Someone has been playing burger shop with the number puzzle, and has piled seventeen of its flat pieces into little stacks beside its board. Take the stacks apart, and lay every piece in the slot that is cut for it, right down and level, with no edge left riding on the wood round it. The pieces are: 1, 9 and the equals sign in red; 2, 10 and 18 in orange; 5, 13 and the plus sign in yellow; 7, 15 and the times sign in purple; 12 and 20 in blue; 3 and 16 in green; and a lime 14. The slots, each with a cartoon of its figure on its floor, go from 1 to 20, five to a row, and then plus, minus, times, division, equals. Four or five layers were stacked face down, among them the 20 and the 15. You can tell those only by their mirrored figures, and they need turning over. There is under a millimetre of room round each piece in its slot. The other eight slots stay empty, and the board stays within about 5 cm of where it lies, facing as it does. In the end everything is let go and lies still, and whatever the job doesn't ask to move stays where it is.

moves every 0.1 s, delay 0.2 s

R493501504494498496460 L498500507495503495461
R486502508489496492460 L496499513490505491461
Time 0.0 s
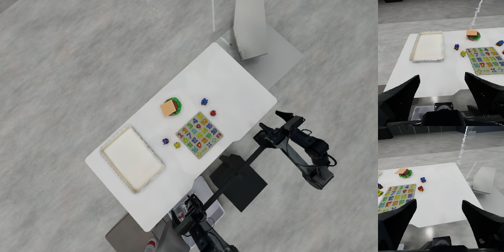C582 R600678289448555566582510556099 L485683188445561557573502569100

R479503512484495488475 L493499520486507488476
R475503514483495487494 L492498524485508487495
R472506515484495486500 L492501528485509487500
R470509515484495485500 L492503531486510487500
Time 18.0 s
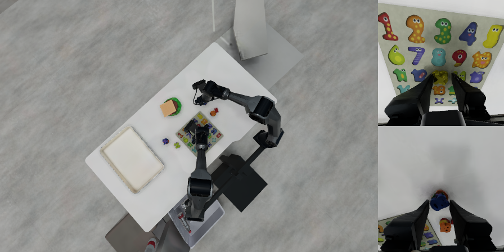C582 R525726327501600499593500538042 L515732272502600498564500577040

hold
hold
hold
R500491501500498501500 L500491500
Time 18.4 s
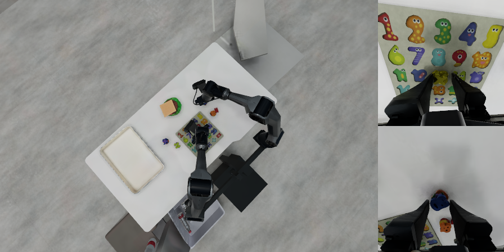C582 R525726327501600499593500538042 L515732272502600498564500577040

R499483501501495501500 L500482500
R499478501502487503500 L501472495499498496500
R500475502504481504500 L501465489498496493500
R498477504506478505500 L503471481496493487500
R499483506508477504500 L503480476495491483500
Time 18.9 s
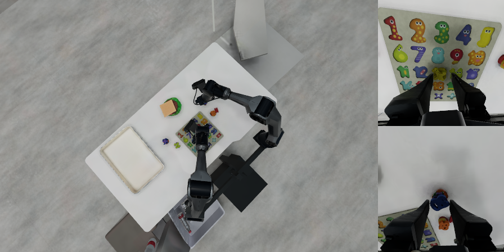C582 R525723327499600500589500545042 L516727272504600498563499577040

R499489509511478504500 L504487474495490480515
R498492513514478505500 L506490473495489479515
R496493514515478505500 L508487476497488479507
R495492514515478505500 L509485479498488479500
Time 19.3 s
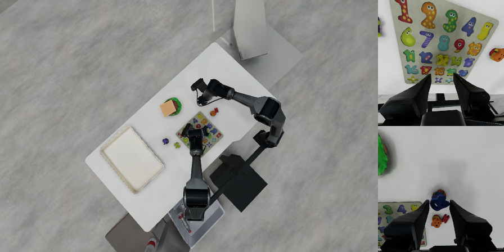C582 R524718329494600506576500565042 L517720266522597496553491584051

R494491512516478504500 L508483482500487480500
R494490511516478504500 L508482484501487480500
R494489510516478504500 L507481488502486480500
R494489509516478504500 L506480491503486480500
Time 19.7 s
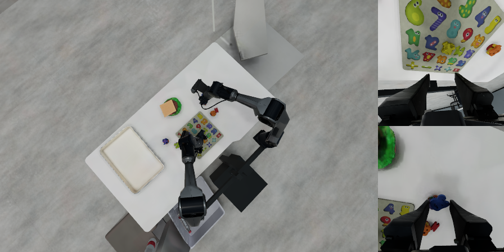C582 R523717333487597519559492580042 L520715260544590499536483592054

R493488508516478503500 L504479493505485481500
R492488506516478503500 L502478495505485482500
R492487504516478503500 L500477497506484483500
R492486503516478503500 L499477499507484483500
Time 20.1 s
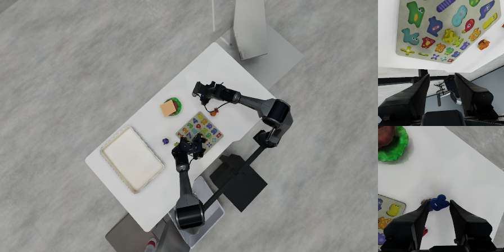C582 R522716336479593530540481590042 L522709257562578510516475596054

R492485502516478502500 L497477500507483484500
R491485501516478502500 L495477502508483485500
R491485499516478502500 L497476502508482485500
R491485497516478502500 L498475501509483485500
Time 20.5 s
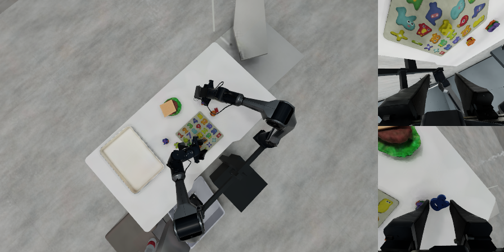C582 R520713337469588537519467593042 L522702256572565527493469595054

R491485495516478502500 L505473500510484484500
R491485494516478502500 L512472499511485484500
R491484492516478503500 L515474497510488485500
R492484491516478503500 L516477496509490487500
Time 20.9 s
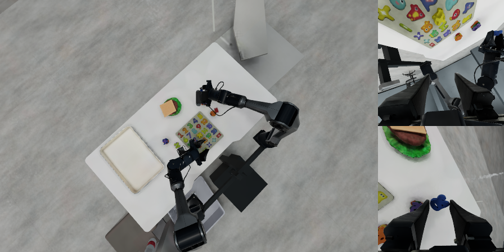C582 R518710336460581542498453588042 L522693257574549546469464588054

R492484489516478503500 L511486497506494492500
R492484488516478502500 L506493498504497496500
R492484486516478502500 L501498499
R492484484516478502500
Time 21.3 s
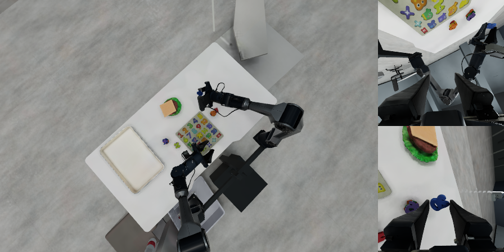C582 R516707334449574543478440577042 L527687256574535557455463581054

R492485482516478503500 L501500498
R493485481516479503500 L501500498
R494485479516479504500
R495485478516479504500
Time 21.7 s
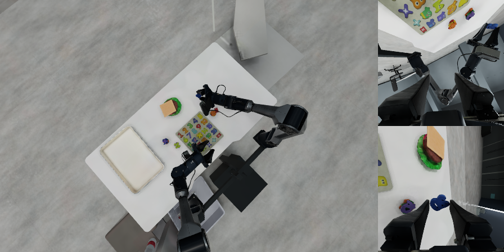C582 R514704330438567541463429560042 L527687256574534558454462581054

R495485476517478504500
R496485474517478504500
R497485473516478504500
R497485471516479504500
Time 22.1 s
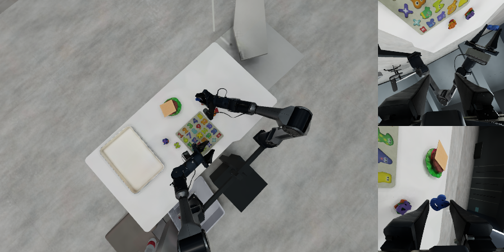C582 R513701324428559536453420537042 L527687256574534558454462580054

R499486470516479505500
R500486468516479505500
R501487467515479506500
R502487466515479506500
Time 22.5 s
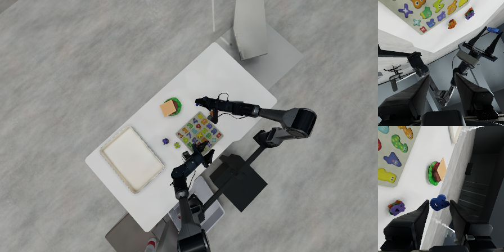C582 R512698316419552528449415512042 L527687256574534558454462580054

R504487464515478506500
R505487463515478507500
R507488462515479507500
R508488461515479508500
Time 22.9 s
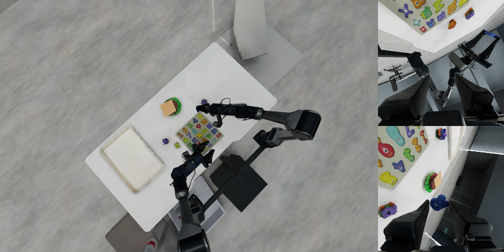C582 R513695306412544517453413487042 L527687256574534558454462580054

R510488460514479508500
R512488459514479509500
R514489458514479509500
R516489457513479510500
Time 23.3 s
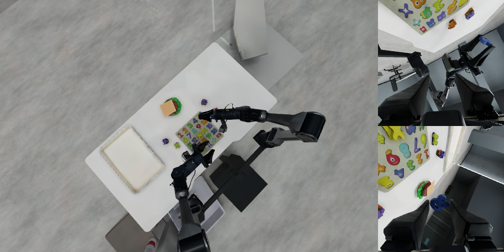C582 R515692295407537503465414463042 L527687256574534558454462580054

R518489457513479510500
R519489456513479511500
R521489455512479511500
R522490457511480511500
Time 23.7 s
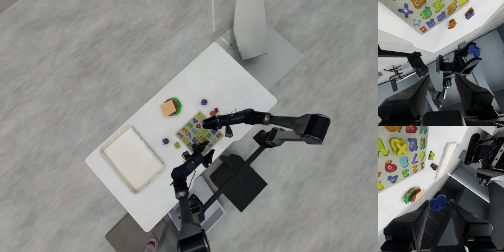C582 R519689283405529487482419445042 L527687256574534558454462580054

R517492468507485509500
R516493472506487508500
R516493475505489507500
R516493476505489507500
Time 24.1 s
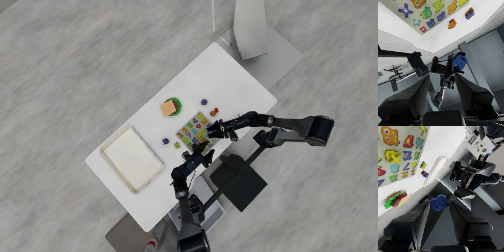C582 R525687271407523472502425434042 L527687256574534558454462580054

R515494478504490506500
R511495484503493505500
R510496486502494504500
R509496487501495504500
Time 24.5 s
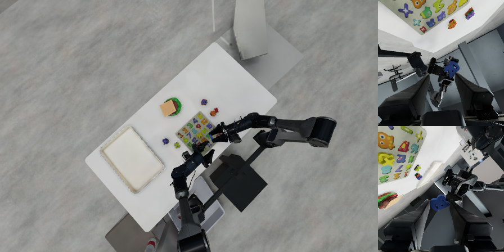C582 R528686265409519464513429431042 L527687256574534558454462580054

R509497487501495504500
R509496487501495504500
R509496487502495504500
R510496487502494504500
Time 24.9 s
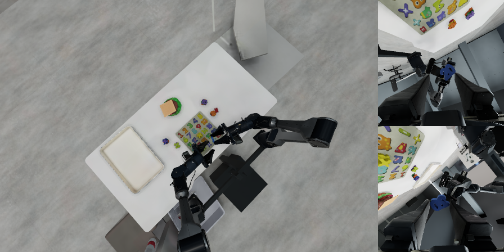C582 R530685263410517461517431430042 L527687256574534558454462580054

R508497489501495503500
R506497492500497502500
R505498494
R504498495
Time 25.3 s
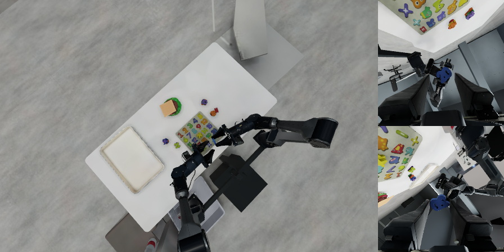C582 R531685261411516457522433429042 L527687256574534558454462580054

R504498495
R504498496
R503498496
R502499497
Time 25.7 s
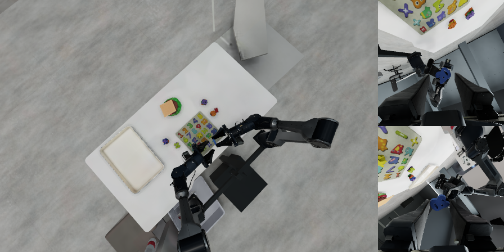C582 R532684260411516457523433429042 L527687256574534558454462580054

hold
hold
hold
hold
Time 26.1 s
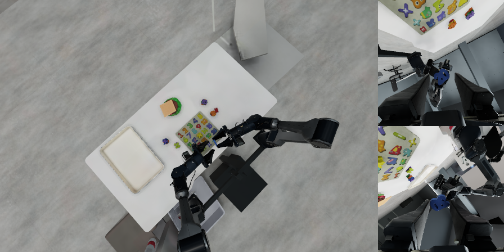C582 R532684259411515456524433429042 L527687256574534558454462580055

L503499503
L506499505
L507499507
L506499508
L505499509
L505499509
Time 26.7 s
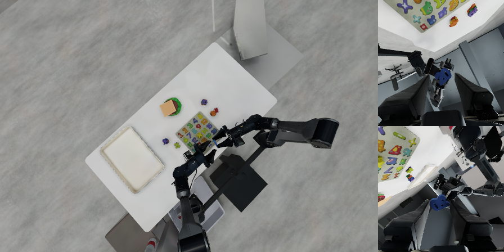C582 R532684259411515456524433430042 L530686256575533557455462581055

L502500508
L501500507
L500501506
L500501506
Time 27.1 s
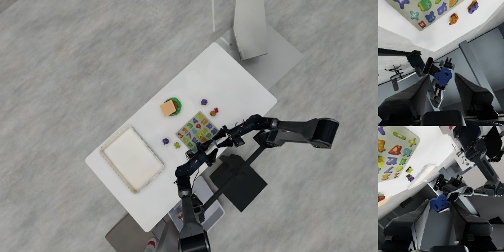C582 R532684259411515456524433430042 L532686257575533557455461581055

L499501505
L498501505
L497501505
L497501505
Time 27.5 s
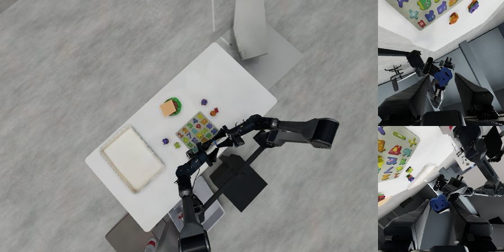C582 R532684259411515456524433430042 L533686258575533557455461580055

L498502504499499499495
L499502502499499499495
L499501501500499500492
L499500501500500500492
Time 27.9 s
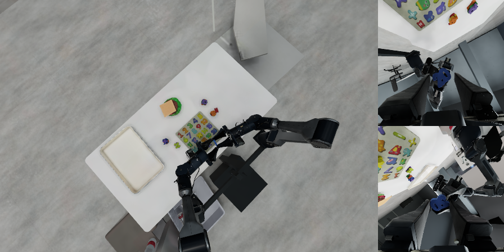C582 R532684259411515456524433430042 L532686259574533558455461580052

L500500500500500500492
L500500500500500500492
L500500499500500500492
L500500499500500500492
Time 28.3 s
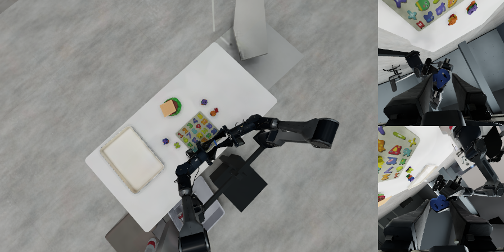C582 R532684259411515456524433430042 L532686259574533558454461580041

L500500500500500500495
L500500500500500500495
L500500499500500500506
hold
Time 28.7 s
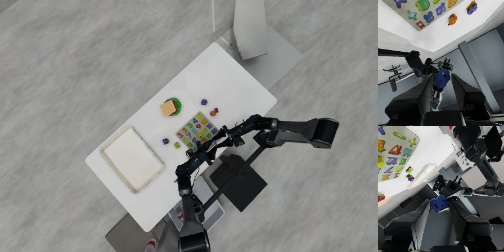C582 R532684259411515456524433430042 L532686259574533558454461580040

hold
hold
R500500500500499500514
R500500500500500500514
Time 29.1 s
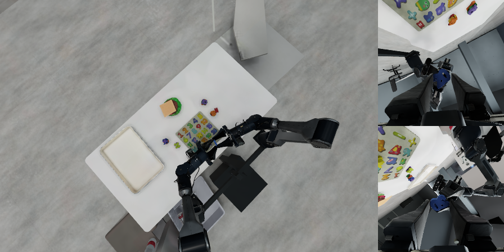C582 R532684259411515456524433430042 L532686259574533558454461580040

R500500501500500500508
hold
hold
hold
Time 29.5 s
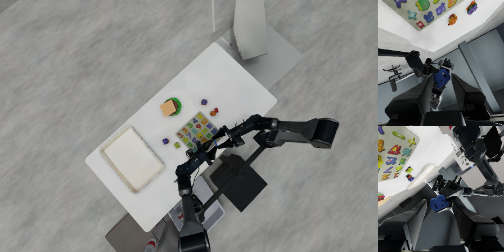C582 R533684259411514456524433430055 L532686259574533558454461580040

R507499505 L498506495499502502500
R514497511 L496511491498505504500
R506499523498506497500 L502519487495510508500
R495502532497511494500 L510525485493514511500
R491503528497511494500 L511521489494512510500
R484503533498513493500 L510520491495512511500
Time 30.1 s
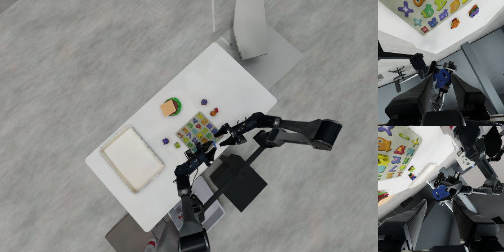C582 R535684263410515458522432430055 L531689256575539553461461583040

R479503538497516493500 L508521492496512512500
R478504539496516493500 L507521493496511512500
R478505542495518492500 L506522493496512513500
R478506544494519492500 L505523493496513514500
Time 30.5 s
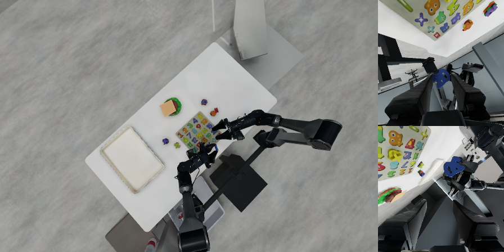C582 R531684272407520469508429430055 L535696252576550540477463590040

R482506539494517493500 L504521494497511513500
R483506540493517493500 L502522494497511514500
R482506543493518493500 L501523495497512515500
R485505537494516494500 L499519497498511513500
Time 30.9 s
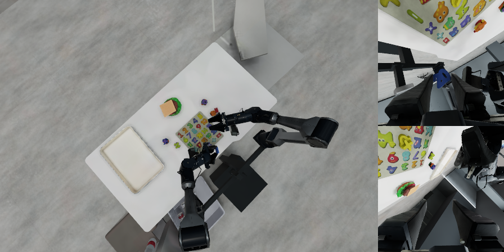C582 R525685284405526485490426434055 L536702249573562528494464593040

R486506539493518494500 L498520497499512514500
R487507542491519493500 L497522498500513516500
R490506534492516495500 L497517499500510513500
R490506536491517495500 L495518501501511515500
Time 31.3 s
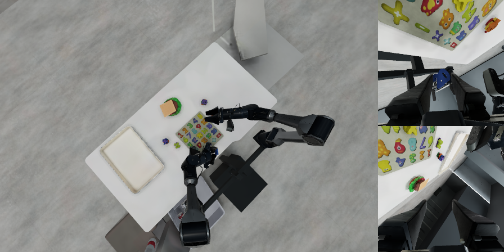C582 R521687296405531500475423442055 L536709247567572517512467594040

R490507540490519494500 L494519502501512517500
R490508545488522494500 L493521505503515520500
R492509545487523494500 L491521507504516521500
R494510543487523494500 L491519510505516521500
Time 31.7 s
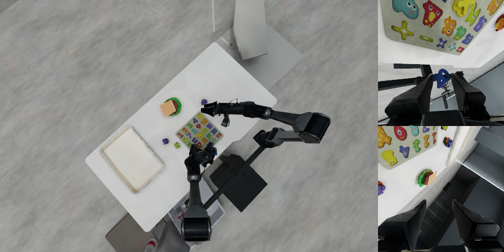C582 R518688307408537514461420455055 L535714246556582509530470591040

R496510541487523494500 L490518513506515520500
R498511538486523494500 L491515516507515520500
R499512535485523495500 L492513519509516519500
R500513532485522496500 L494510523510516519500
